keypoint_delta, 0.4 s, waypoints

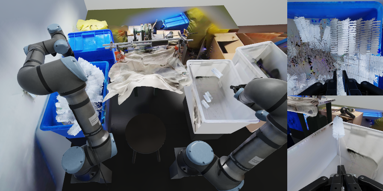R 626 902 665, -49 53 69, 82 0 58, 4. L -535 859 848, 1 100 0, -6 0 100, 15. Camera 994, -1 83 55, 100 1 0

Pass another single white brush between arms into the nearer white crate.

R500500500504500503496500497 L490507498499501504500501495
